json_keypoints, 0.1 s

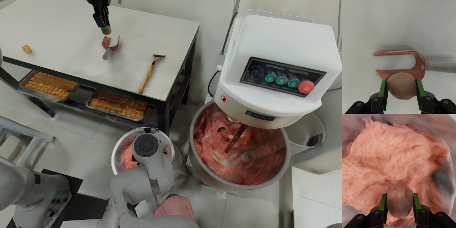R 233 111 587, 15 15 -98, 33 -94 -9, 42. L 681 418 917, 0 0 -100, -96 -27 0, 48. Camera 40 -43 1353, 51 12 -85, 24 -97 0
{"right": {"points": [215.3, 94.0, 704.4, 222.6, 140.7, 589.8, 243.4, 82.3, 584.2]}, "left": {"points": [680.4, 418.5, 1036.9, 648.1, 409.2, 916.9, 713.3, 427.2, 917.0]}}

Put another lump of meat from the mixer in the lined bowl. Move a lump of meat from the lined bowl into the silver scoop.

{"right": {"points": [214.1, 92.6, 706.4, 221.4, 139.2, 591.8, 242.0, 81.3, 586.2]}, "left": {"points": [684.6, 418.4, 1015.4, 652.2, 408.3, 895.3, 717.4, 427.9, 895.4]}}
